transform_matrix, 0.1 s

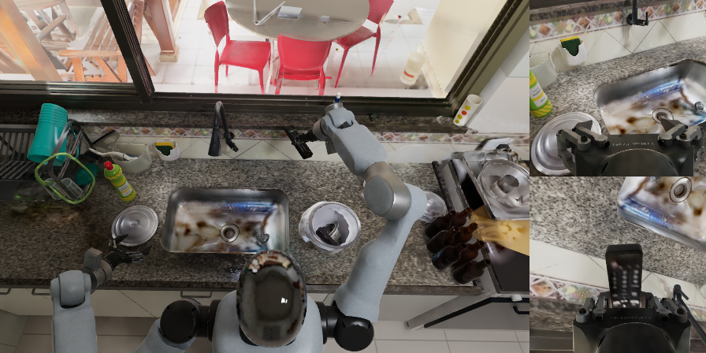R 682 -121 484, 41 35 -84, -41 89 17, 44. L 301 461 373, 76 -30 -58, -38 -92 -3, 102. Camera -157 19 1479, 56 -1 -83, 1 -100 2
right matrix: -0.812 -0.413 0.412 0.682 -0.278 0.895 0.350 -0.121 -0.513 0.169 -0.841 0.484; gripper: 0.044
left matrix: 0.527 -0.380 0.761 0.301 -0.239 -0.925 -0.296 0.461 0.816 -0.026 -0.578 0.373; gripper: 0.102

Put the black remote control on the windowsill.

right matrix: -0.722 -0.537 0.436 0.703 -0.405 0.839 0.363 -0.116 -0.561 0.086 -0.824 0.489; gripper: 0.000
